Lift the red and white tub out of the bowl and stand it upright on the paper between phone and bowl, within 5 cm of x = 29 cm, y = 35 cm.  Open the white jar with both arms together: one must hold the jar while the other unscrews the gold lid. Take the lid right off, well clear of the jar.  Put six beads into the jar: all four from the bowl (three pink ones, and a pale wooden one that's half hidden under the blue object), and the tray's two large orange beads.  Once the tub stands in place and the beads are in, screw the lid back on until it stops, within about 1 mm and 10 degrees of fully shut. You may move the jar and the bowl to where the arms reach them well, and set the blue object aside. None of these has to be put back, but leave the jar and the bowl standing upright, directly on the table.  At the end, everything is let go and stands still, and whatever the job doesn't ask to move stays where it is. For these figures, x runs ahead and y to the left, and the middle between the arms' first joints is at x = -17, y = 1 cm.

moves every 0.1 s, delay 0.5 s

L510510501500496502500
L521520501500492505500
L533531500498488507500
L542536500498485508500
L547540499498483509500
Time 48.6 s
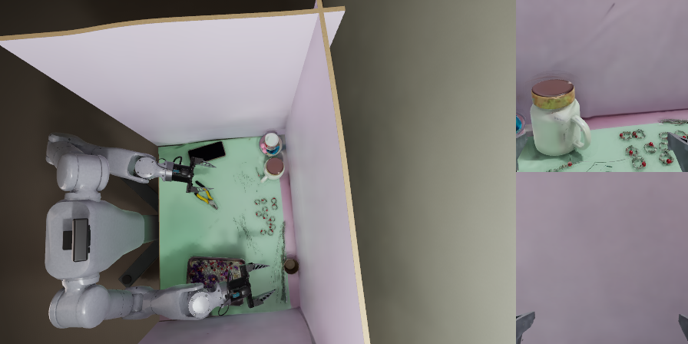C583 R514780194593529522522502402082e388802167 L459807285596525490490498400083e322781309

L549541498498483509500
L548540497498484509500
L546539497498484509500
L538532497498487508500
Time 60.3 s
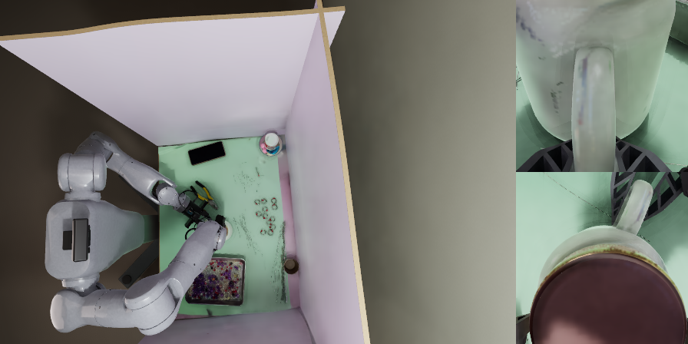C583 R461830231500600501519499598077e436701195 L450853237568553449440500420013e345794313

R499490495e498494492
R500485496
R500483496
R501482497
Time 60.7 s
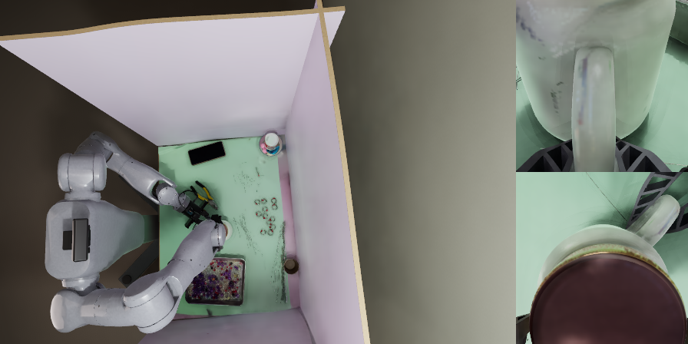C583 R461830231500600501492499600077e435701196 L450853237568553449440500420013e345794313

R503488497
R503495497
R502499496
R502499496
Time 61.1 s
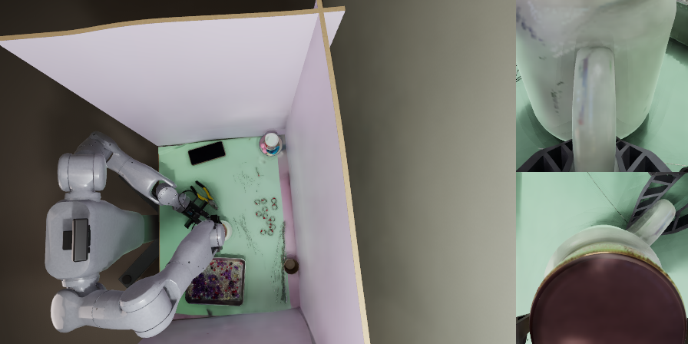C583 R460826231500600500491500600077e434698194 L450853237568553449440500420013e345794313

R502499496
R502499496
R502499497
R502499498
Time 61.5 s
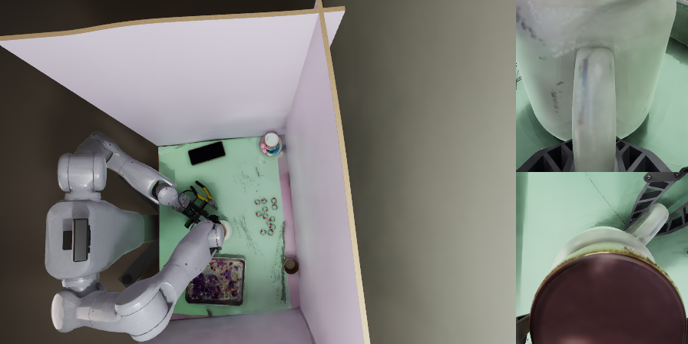C583 R460822231500600500491500600077e433696193 L450853237568553449440500420013e345794313

R501500498
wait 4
R512499495
R524499490
R542499484
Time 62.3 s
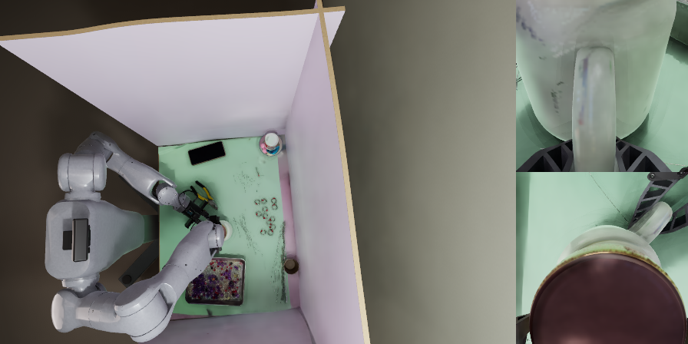C583 R460822230500600500491500600077e433696193 L450853237568553449440500420013e345794313

R551500480
R555512478
R551526479e520545489
R533548485e520555493
R517562494
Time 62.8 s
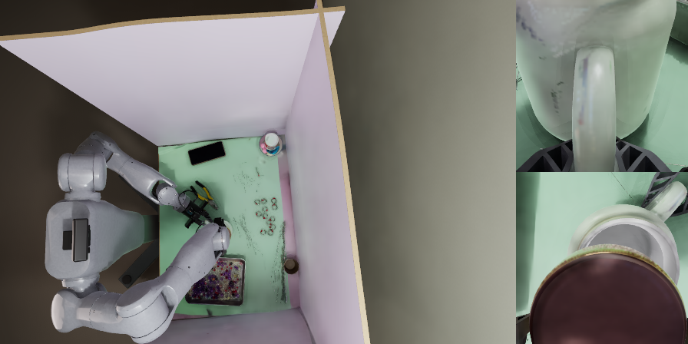C583 R467821227500600499490501600077e434698192 L450853237568553449440500420013e345794313

R502562501
R498556501
R497541502
R496530501
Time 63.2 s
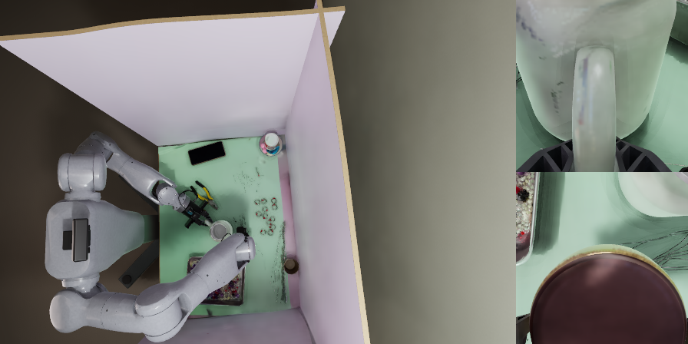C583 R489827219502600499490501600077e440710189 L450853237568553449440500420013e345794313

R498515502500500501514 L500500500500501500523
R498506502500500501506 L500500500500501500523
R500501502 L499501501500500500518
R499501502 L498502500
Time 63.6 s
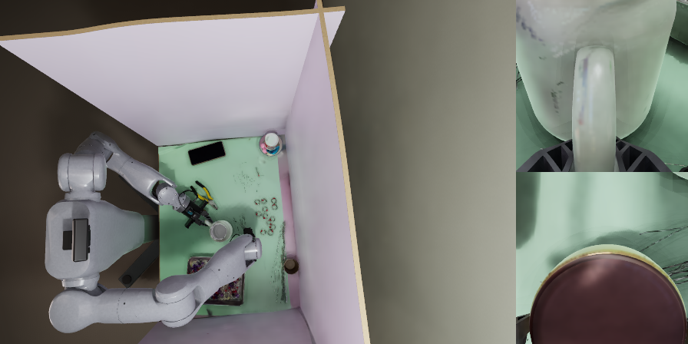C583 R492849217501600500491500600077e444729190 L450853237568553449440500420013e345794313

R498502502 L498502500
R498501502
hold
hold
